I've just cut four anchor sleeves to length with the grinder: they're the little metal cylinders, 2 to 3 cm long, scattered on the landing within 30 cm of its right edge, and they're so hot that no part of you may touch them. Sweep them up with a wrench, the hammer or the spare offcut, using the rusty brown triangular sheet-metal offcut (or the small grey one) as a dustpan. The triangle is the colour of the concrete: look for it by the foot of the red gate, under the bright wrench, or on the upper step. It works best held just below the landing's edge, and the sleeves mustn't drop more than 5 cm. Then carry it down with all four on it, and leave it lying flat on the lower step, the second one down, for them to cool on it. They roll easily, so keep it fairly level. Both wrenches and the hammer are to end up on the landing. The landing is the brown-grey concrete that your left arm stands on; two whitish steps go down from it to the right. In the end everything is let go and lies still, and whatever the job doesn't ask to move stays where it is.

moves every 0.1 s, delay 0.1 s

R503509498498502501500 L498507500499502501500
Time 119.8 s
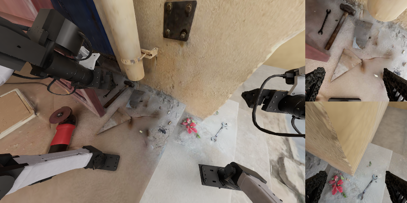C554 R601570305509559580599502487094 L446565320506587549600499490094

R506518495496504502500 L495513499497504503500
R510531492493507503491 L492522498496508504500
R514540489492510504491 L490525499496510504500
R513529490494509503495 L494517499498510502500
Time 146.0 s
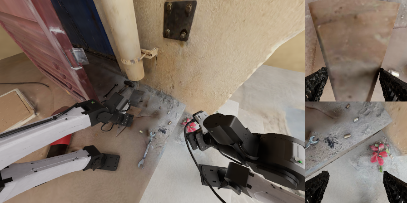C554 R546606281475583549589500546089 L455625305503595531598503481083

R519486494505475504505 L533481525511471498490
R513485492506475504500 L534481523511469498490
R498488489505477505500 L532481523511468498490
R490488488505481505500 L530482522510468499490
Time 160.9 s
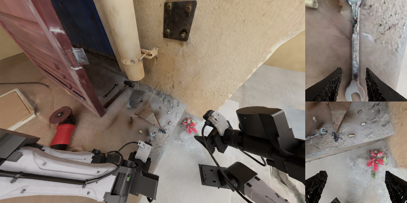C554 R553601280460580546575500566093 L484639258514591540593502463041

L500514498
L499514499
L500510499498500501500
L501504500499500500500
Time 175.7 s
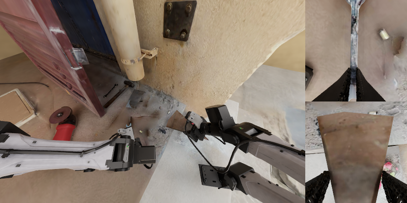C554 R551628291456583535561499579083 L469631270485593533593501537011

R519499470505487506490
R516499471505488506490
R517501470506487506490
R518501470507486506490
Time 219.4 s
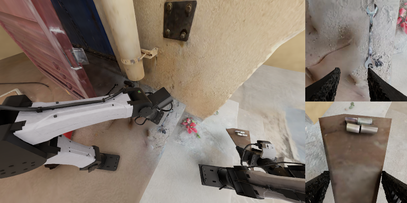C554 R633650266511572568599501484083 L501614305515594530585503447046

R542507483499513497490 L506488500501501496500
R542508481498513497490 L506488500501502496500
R543510479498513498490 L506488501501501496500
R549513475498515498490 L506488501501501496500
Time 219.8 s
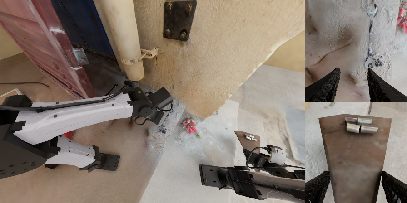C554 R642652262518572567596501473083 L501614305515594530585503447046

R541509479498513497490 L506488501501501496500
R540512479497512497490 L507488501501501496500
R540516478497513498490 L506488501501501496500
R546522474497514499490 L507488501501501496500
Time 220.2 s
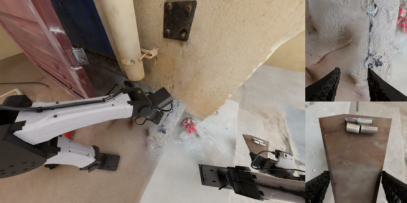C554 R653657257526572565592501462083 L501614305515594530585503447046

R546528474496514498490 L507488502501501496500
R543532477496513497490 L507488502501501495500
R537534480496511497490 L507488502501501495500
R531537483496509497490 L507488501501501495500
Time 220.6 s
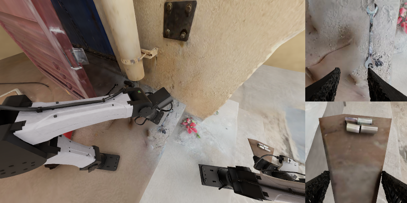C554 R661666252530572562588503453083 L501614305515594530585503447046

R529539485496508496490 L507488500501502496500
R526537487495506495490 L506489500501502496500
R523539489495505496490 L506489500501502496500
R521540490495504495490 L506488501501501496500
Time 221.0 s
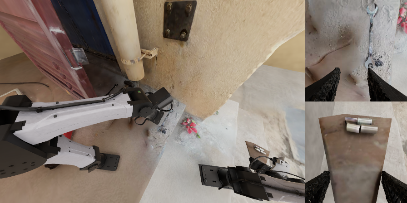C554 R664680251532573560586504449083 L501614305515594530585503447046

R520537491495504495490 L506489501501501496500
R517540492495503496490 L506488501501501496500
R517541493496503496490 L506488501501501496500
R518538493496503496490 L506488501501502496500
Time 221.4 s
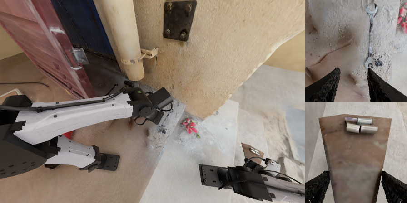C554 R666691250533574559586503448083 L501614305515594530585503447046

R515539494495503497490 L507488501501501496500
R513536494495503497490 L507488501501501496500
R512530494495503497490 L507488501501502496500
R509528495495502498490 L507488501501501495500
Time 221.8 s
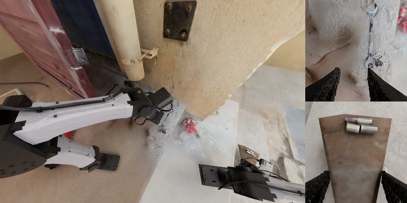C554 R668702249534574558585502448083 L501614305515594530585503447046

R507524496496502499490 L507488501501501495500
R508523496496502499490 L507488501501501495500
R506521496495502499490 L507488501501501496500
R504519497495502499490 L506489500501502496500
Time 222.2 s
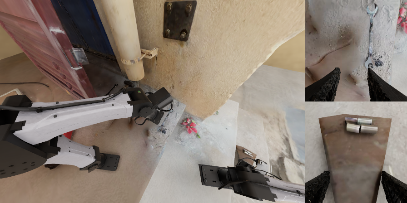C554 R669708249534575557585502447083 L501614305515594530585503447046

R504517497495502499490 L506489500500502496500
R504515496496502499490 L506490501500501496500
R505514495496502499490 L506491500500502497500
R505514495496502499490 L506491500500502497500
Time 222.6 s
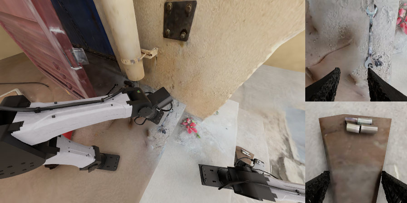C554 R668712249533576556585501448083 L501614305516594530585503447046

R504515495495502500490 L507491500500502497500
R503514496495502500490 L507490500500502496500
R503512496496502500490 L507490501501502496500
R502510496496502500490 L507490501501502496500
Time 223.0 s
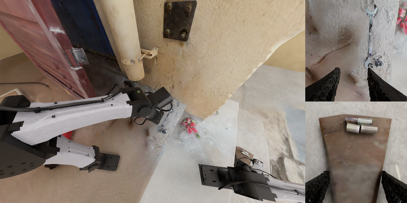C554 R669714249533576555585501448083 L501614305516594530585503447046

R503509496497502500490 L507490500501502496500
R503508496497502500490 L506491500500502497500
R502508496497502500490 L506491500500502497500
R502508496497502500490 L506491500500502497500
